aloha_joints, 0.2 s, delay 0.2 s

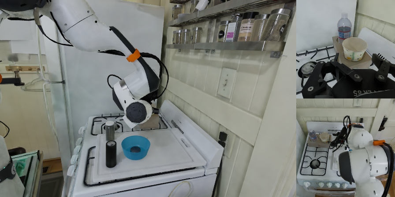R joints 0 14 -4 -132 104 123 36, 611 131 179, 53 78 -34, 83 -56 -1, 87. Camera 246 -548 498, 46 83 -32, 88 -46 6
[0.005, 0.245, -0.074, -2.301, 1.810, 2.142, 0.632, 1.00]

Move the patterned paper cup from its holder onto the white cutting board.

[0.001, 0.269, -0.074, -2.286, 1.812, 2.143, 0.617, 1.00]
